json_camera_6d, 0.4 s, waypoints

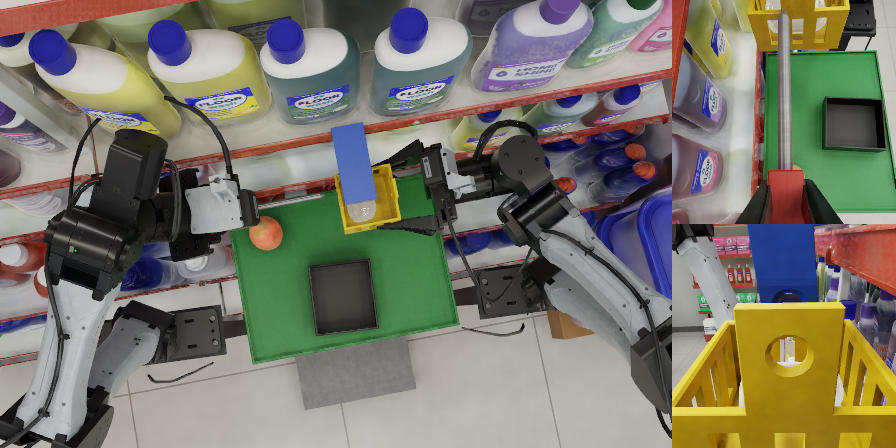R 60 -35 1125, -98 20 -2, -20 -97 13, 74. L -124 -16 1065, 66 -8 75, 19 98 -7, 16. Camera 1370, 0 -11 -99
{"right": {"position": [0.060, -0.035, 1.125], "rotation": [-0.011, -0.131, -0.991, -0.199, -0.971, 0.130], "gripper": 0.074}, "left": {"position": [-0.124, -0.016, 1.065], "rotation": [0.724, -0.189, -0.663, 0.192, 0.979, -0.069], "gripper": 0.016}}

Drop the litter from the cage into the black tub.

{"right": {"position": [0.060, -0.035, 1.124], "rotation": [-0.009, -0.128, -0.992, -0.199, -0.972, 0.127], "gripper": 0.033}, "left": {"position": [-0.123, -0.010, 1.064], "rotation": [0.717, -0.182, -0.673, 0.179, 0.981, -0.074], "gripper": 0.000}}
